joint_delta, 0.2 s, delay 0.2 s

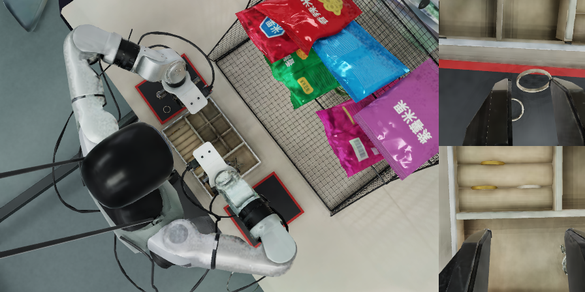R joints -88 -64 87 -44 80 50 -1, 167 -40 59, 4 41 -91, 100 -3 4, 37. L joints -85 82 -88 -29 -42 43 -44, 215 142 54, -2 -25 -97, -100 -5 3, 18. Camera 74 -173 1220, 12 15 -98, 79 -61 0

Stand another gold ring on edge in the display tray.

R413531549579493671566501 L635605507501457186550495
